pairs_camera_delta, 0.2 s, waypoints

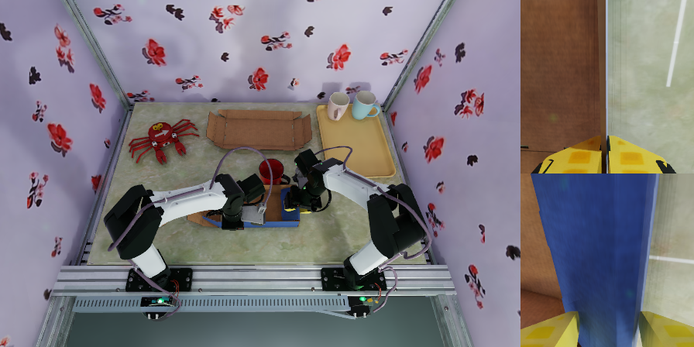R 117 120 972, -34 55 76, 94 18 29, 39. L -83 161 945, -1 48 88, 1 88 -48, 2. Camera 949, 1 -51 -86

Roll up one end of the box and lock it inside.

R: position x=-1 y=-11 z=+14 rotation rx=+4.5 ry=+11.0 rz=-5.9 grip=-8 | L: position x=-3 y=+10 z=+10 rotation rx=-0.9 ry=-1.0 rz=+0.3 grip=-2
